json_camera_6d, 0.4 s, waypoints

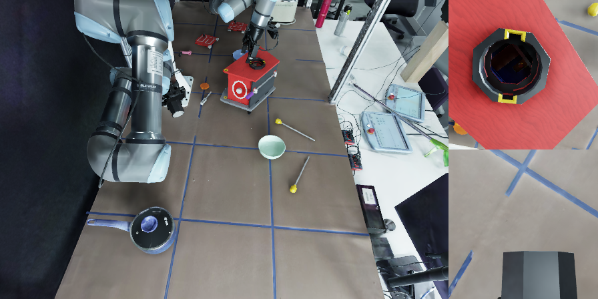R -257 -226 1235, 0 51 86, -89 39 -23, 66. L 103 -453 1185, -29 63 72, 21 78 -59, 88. Camera 1024, 1 -57 -82
{"right": {"position": [-0.257, -0.226, 1.235], "rotation": [0.451, 0.768, -0.455, -0.893, 0.387, -0.231], "gripper": 0.066}, "left": {"position": [0.103, -0.453, 1.185], "rotation": [0.936, 0.021, 0.352, 0.206, 0.777, -0.595], "gripper": 0.088}}

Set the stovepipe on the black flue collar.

{"right": {"position": [-0.232, -0.243, 1.227], "rotation": [0.673, 0.670, -0.312, -0.739, 0.626, -0.249], "gripper": 0.025}, "left": {"position": [0.071, -0.445, 1.178], "rotation": [0.913, 0.050, 0.406, 0.229, 0.759, -0.609], "gripper": 0.088}}
